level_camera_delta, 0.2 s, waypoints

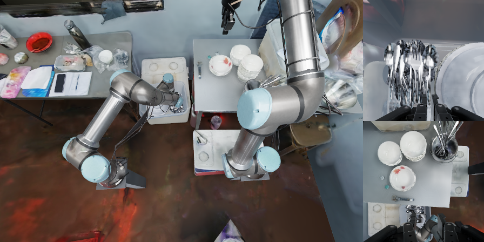R 190 609 703, 0 100 -1, 6 -1 -100, 40. L -99 1392 777, 0 100 0, -99 0 -16, 11. Camera 1076, -1 92 38, 100 1 0

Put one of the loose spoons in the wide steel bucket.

R500500500500500500501 L499505499500500500501
